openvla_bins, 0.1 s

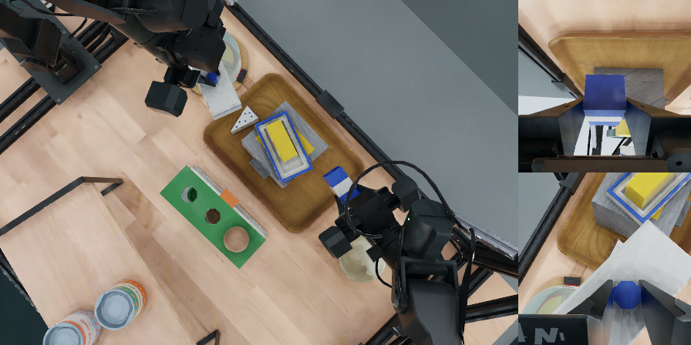R -80 -161 559, 47 24 85, -35 94 -7, 17. L 170 41 637, -35 -56 75, -81 58 6, 37. Camera 732, 0 -7 -100

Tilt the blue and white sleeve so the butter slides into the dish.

128 128 128 128 128 128 0 127 122 135 125 128 122 105
